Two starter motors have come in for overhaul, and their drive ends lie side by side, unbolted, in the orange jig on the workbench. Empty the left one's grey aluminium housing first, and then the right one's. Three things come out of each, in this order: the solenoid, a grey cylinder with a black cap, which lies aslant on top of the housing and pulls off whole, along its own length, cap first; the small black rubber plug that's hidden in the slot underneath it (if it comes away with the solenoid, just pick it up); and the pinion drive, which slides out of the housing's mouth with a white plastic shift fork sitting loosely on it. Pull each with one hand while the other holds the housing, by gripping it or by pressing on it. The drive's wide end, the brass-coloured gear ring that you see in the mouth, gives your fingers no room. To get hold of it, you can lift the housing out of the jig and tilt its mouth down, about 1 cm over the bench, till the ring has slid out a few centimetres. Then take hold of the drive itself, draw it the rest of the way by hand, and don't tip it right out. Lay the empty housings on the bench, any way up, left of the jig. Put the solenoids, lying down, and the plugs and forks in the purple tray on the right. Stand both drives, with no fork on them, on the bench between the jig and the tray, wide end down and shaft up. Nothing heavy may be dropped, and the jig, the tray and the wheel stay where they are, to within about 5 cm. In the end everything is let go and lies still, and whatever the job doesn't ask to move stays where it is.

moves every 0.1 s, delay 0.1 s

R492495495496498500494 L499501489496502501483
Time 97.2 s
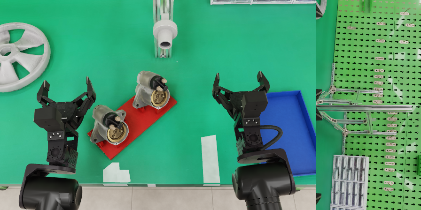C564 R547674364496498600600496504108e559668220 L431668354491489599600496509108e430668210

R485491490492496500494 L499502478492504501483
R469479480487491500483e520500491 L497506457485507502460e457490458
R459474473482488500486e525498500 L497509442480510503460e445482449
R448468469480486499475 L508517436476513506460
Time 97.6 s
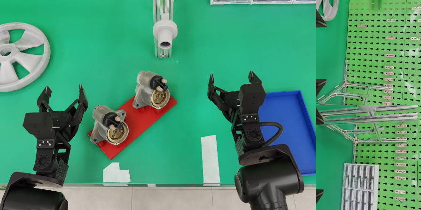C564 R539672358488516598599498512097e561668219 L431670343498506600600497502076e422666200

R444468468479486499482 L514526437475513505460
R439470470479486500487e484489544 L521532446477512504460
R437474472480486501495e472484551 L525537455478510504469
R437483475481487500500 L521528470484507503481
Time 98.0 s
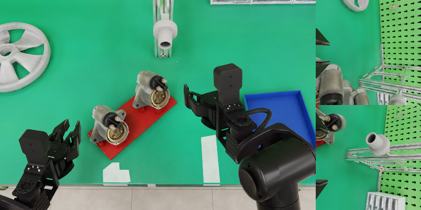C564 R519666345472545585596504529076e561666227 L437680322513536592599500486027e409660187

R434489475481488501500 L517518481490506502492
R437496477480488500500 L508509492495503501500
R434504473476487499500e501464551 L503502498
R428505469475485499500e498460551
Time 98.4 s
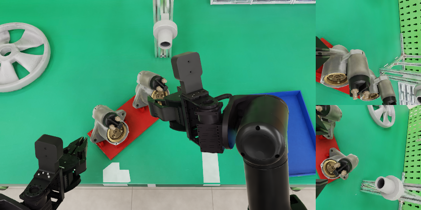C564 R493663333458565563589515544074e553656246 L443689313518552584598500478006e407659187

R431506468474486498500e496456549
R450506477480490497500e495463538
R472505489489494496500
R490502497496497498500
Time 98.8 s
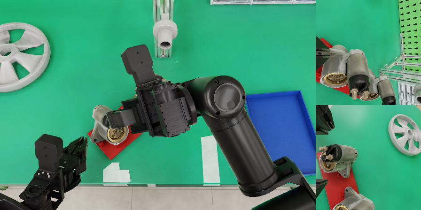C564 R471665322450579536581529551074e551645259 L443689313518552584598500478006e407659187

R496499500e501494505
hold
hold
hold
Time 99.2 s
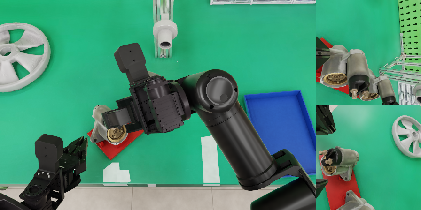C564 R468665321450581532580529552074e551642262 L443689313518552584598500478006e407659187

hold
R496506503 L501506506
R492513505 L502511513
R484524508 L502519522
R478532511500500501500e502492507 L503523528
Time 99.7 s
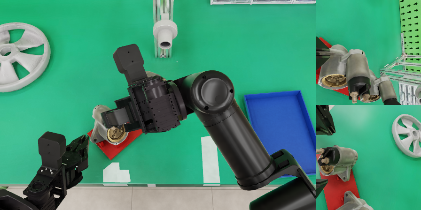C564 R466669323450580532580529552074e550642262 L444692317518552583598500478006e407660190

R479533511e502489509 L504521523
R486532513 L504516516
R488525510 L502513510
R489517506 L502513507
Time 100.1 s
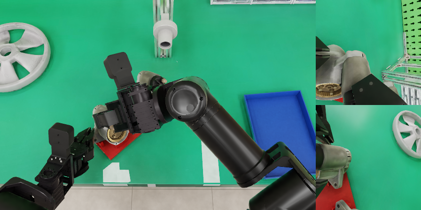C564 R458682328449580532580530551074e550639265 L445699325518552584598500478006e409662197

R491513505e499489508 L501507504
R493512505e500488508 L501503501
R499507504501500498460
R501501502500500499460
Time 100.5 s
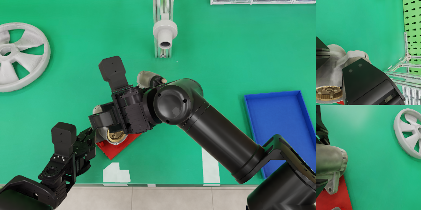C564 R455687330449580532580530552069e548636267 L445702326519552584598500478006e409662198

R501499501500500500460
R500500500500500500460
R500499500500500500460
R500499500500500500460e503497503
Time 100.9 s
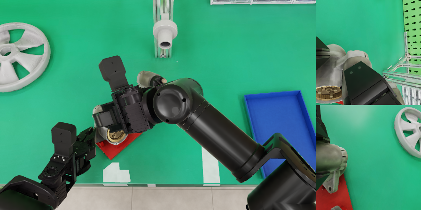C564 R455687330450580532580530551050e548635267 L445702326519552584598500478006e410662198

hold
Re498502499 L500501500
Re498503498
hold
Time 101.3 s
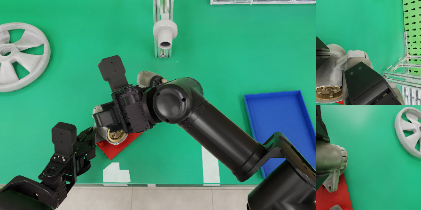C564 R455687330450581532580529552050e548635267 L445702326519552584598500478006e410662198

hold
L500503500
L500503500
L499502500
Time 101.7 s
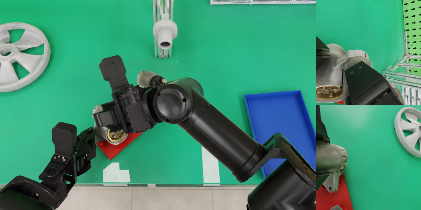C564 R455687330450580532580530551050e548635267 L445702326519551584598500478006e410662198

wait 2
L499501500
L499500500
hold
L499499500
hold
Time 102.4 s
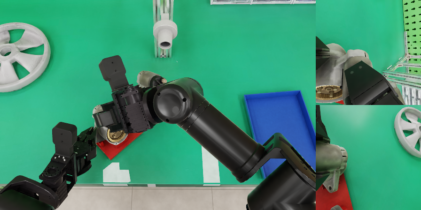C564 R455687330450580532580530551050e548635267 L445702326519552584598500478006e410662198

L499500500
hold
R501495498 L499501500
R503491496 L499502500
R509484492 L499502500
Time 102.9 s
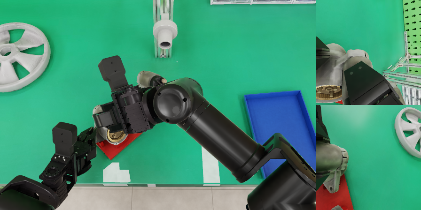C564 R455686329450581531580530552050e549635267 L445702326519552584598500478006e410662198

R515479489e524500501 L499502500
R525471488502502501490e534500500 L499502499
R536467489503502499490
R551472502506505499490 L499501499
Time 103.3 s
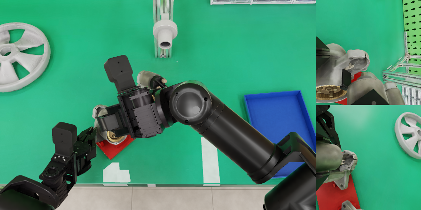C564 R462677323450580532581530551050e558636266 L445702326519551584598500478006e410662198

R563481515508507498490 L499502499
R573488521508509498490 L499502499
R573488520508509498490 L499502499
R572494519509509498490 L499502499
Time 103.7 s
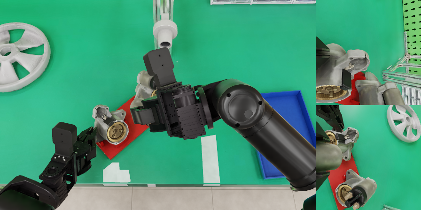C564 R486669327455578544585524547050e576638262 L445702326519551584598500478006e410662198

R572499519509509498490 L499502499
R572507517508509498490 L499503499
R572511517508509498490 L499503500
R571518515508509498490 L499502500
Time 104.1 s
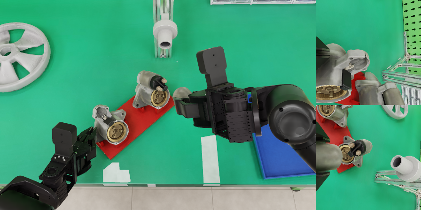C564 R513670335462572558590516539050e594638252 L445702326519551584598500478006e410662198

R571522513508509498490 L499501499
R572526512508509497490 L499500499
R572526512508509497490 L499499499
R572526511507508498490
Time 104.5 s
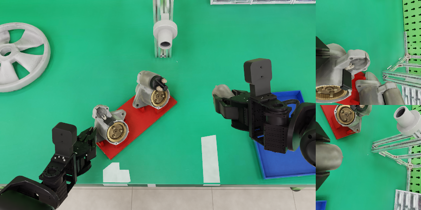C564 R540678341470565570595510531050e608636238 L445702326519551584598500478006e410662198

R572527512507509498490
R574527513507510497490 L500499501
R572527512507509497490
R571527512508509497490e502506482 L500500501
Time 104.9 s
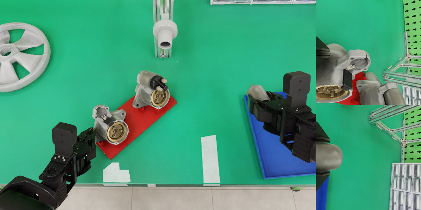C564 R566688347480557580598505521050e614635228 L445702326519552584598500478006e410662198

R570527511508509497490e497511486
R552532508505507499490 L500501501
R536537505503505499490
R517538504502502500490
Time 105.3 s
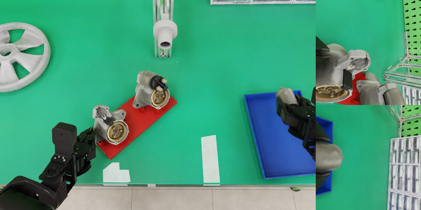C564 R589700351489550586599501512050e613639224 L445702326519552584598500478006e410662198

R507540501 L500500500
R502528501 L500499500
R502514503
R503501505502501499515
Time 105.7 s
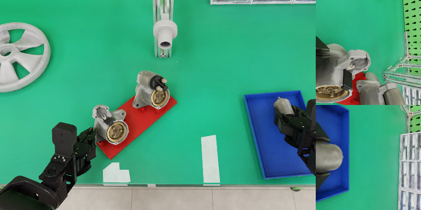C564 R592715351490550586599502511050e607645225 L445702326519552584598500478006e410662198

R503500503501501499515 L500500501
R502499501501500499513 L500501501
R503501500500500499505
R503502499
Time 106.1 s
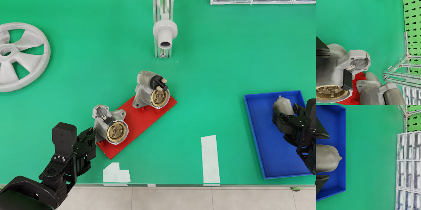C564 R592714352490548587599501510062e606646226 L445702326519552584598500478006e410662198

R503502499
R502501499 L500500500
R502500500
L500499500
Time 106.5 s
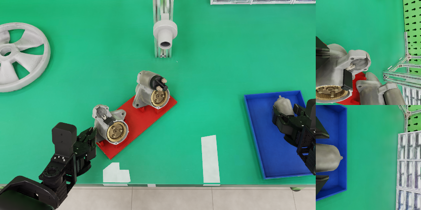C564 R592714352490548587599501510063e606646226 L445702326519552584598500478006e410662198

hold
L500500500
L500501501
R500491498 L501501501
R500481496 L501502500
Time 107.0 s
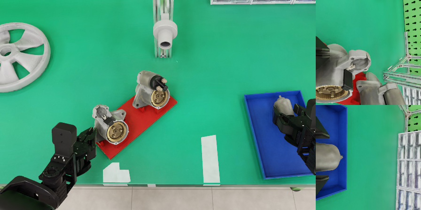C564 R592714352491548587599501510063e607645225 L445702326519552584598500478006e410662198

R498463493 L501501500
R495452491
R475454490500495500500
R456462488500492499500
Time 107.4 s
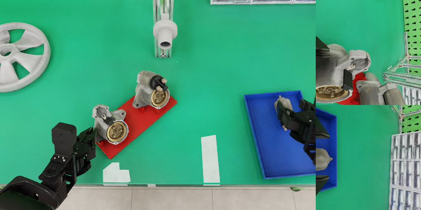C564 R591702350491549587600501510063e613640222 L445702326519552584598500478006e410662198

R441470488499491500500
R434474488499490500500
R429474490500489500500 L501500500
R428474490500489501500e488511511
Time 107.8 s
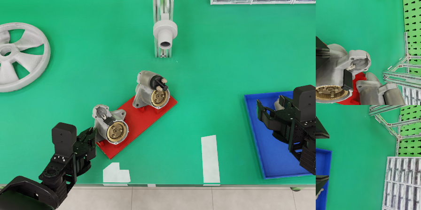C564 R568689344480551584597499523063e616636222 L445702326519552584598500478006e410662198

R428474490500489501500e485514515 L501501500
R429472491500490501500
R428472491500490501500 L501502500
R427471491500489501500 L500501500
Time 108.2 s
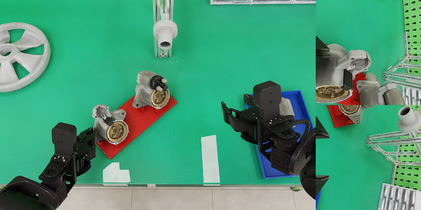C564 R540680339469553579593500537063e610640229 L445702326518552584598500478006e410662198

R428474490500489501500
R428477490500490501500 L501500500
R428485488500490501496
R427490486500489501500
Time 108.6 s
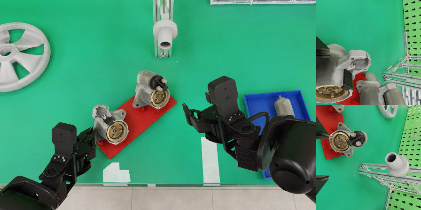C564 R513673334458554573587500549063e599645239 L445702326518552584598500478006e410662198

R429500485499489501488
R429505484499489501490e456514517
R429512481499489500485e455514513
R427514479498490501489
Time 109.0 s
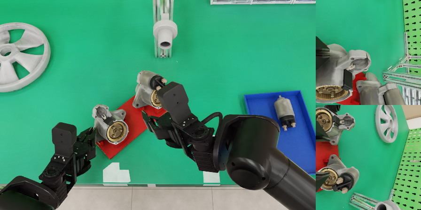C564 R486674329448554566579500561051e583649247 L445702326518552584598500478006e410662198

R438519485498492501489
R447521492499493501493
R467521500499496500500
R480517505
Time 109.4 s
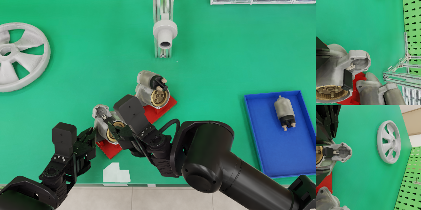C564 R464682324442555560572502569039e569652250 L445702326518552584598500478006e410662198

R493509505
R496502500
R498499499
R498499500
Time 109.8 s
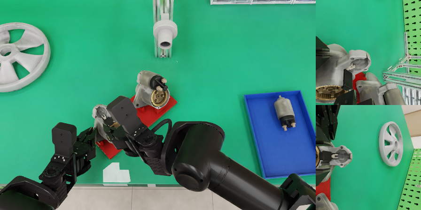C564 R461685325441556559572502570038e566652251 L445702326518552584598500478006e410662198

R498499500
R498499500
R498499499
R499499500
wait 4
R495506504
R490511509501500500500
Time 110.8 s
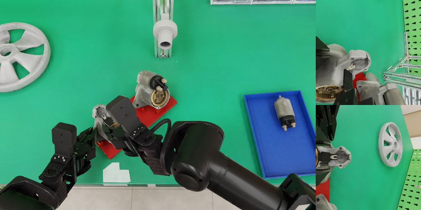C564 R460685326441555559572502570038e565652252 L445702326518552584598500478006e410662198

R488514510
R488514510
R490512510
R491510509e491493509
